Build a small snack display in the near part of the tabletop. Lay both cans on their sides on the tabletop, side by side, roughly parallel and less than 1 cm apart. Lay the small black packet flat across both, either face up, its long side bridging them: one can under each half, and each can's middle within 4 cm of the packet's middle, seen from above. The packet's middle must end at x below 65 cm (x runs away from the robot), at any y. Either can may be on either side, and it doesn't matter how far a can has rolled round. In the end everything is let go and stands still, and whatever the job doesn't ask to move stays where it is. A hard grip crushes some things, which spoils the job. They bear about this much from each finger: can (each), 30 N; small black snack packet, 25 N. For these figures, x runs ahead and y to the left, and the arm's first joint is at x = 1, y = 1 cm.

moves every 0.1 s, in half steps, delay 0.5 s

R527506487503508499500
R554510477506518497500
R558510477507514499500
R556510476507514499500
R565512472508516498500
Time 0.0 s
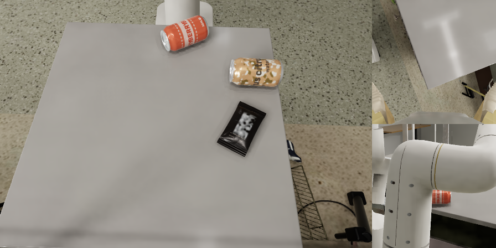C563 R437591392518595474534519592164e438549500

R572516468508518498500
R548510478505510498500
R547510480504510500500
R557512474505518498500
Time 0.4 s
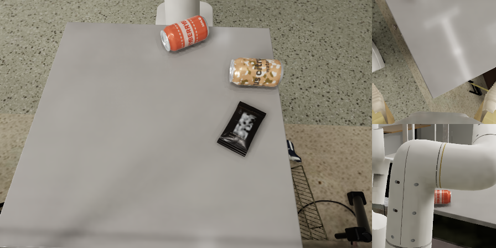C563 R445592388516596475545515588164e438549496

R573514469508518498500
R548510478505510498500
R551510477504510500500
R558510472504518500500
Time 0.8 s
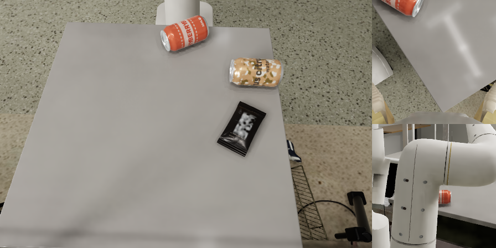C563 R456594383515596478556510583164e438550488

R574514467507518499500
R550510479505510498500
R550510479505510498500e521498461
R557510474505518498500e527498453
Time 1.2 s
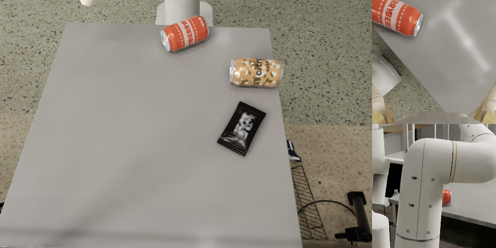C563 R467596379513597480565506575164e440550480

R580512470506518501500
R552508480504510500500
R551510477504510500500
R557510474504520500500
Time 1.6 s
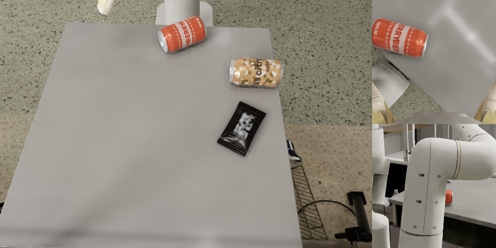C563 R477598374511598483574503567164e442551471

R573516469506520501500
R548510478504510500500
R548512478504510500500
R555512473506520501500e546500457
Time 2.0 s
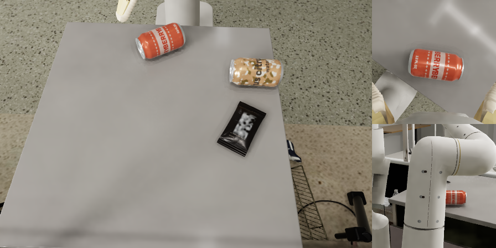C563 R488600369510598485582501558164e447552462

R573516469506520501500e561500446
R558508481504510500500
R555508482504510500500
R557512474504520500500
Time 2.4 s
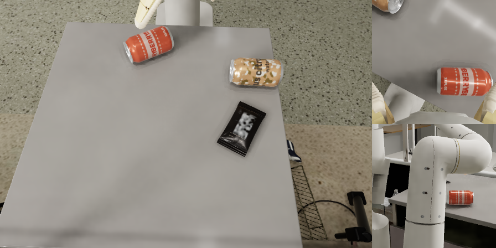C563 R498602364508599487588499547164e453553453

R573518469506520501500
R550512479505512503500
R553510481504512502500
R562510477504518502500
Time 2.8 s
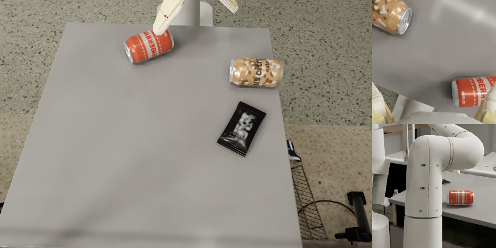C563 R509604360506599490594498535164e461554445

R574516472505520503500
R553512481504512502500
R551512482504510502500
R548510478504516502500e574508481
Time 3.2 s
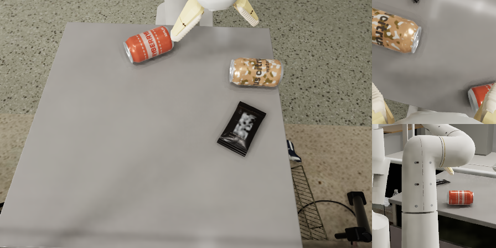C563 R519606355504600493597497522164e472555438

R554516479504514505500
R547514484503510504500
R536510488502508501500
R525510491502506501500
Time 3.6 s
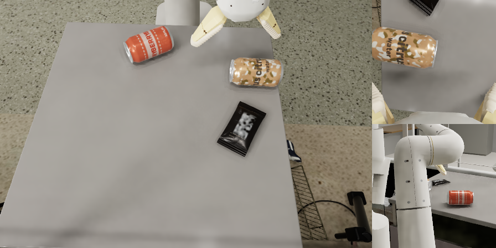C563 R529608350503600495599498510164e484556433

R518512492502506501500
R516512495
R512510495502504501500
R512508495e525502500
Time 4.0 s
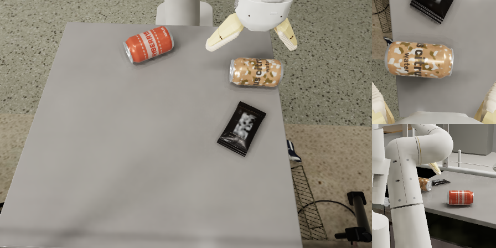C563 R538610347501600497600499501164e496558430

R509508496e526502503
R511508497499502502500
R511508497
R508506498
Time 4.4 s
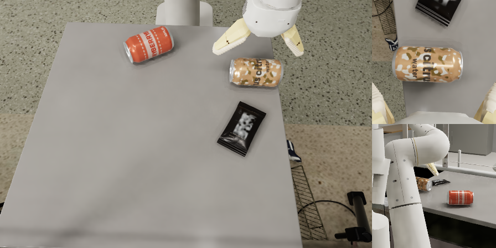C563 R541612345501600498600499497164e501560428

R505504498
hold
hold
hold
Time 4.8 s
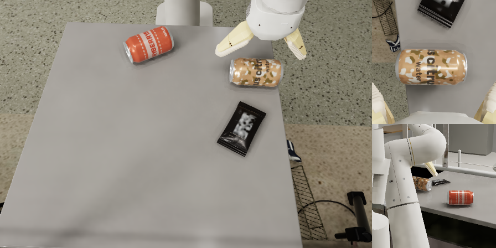C563 R543613344501600498600499495164e504560428

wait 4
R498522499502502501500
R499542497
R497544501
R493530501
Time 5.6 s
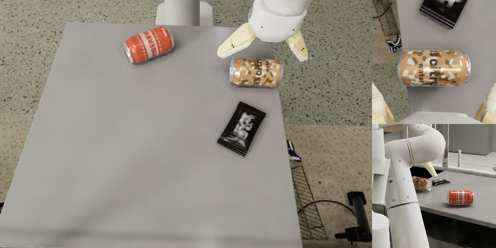C563 R544614344500600498600500495164e505561428

R493514501
R494508499
R496504500500502500494
R496504500500502500494
R496502500500500500488
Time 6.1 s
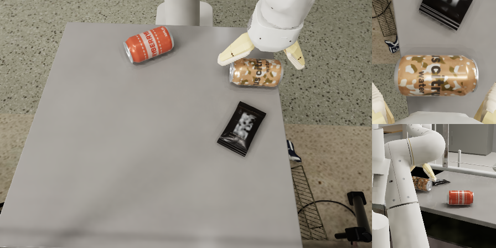C563 R544620344500600499600500495164e505561427

R496500500500500500488
R496500500500500500488
R496500500500500500488
R496500500500500500488
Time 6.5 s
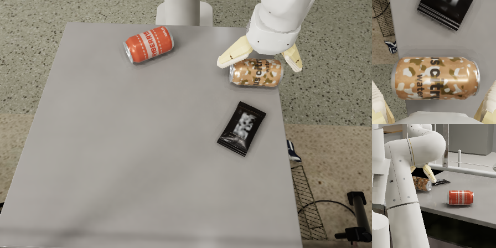C563 R544622344500600499600500494160e504561428

R497500501500500500488
R499500502500500500488
R500500500500500500488
R500500500500500500488
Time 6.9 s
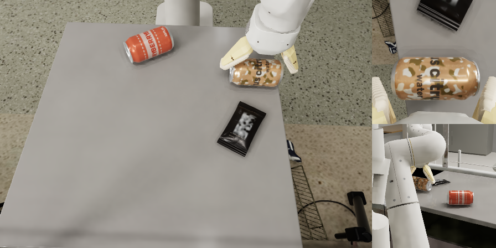C563 R544622344500600499600500494144e504560428

R500500500500500500488
R500500500500500500494
R500500500500500500494
R491470500500496500494
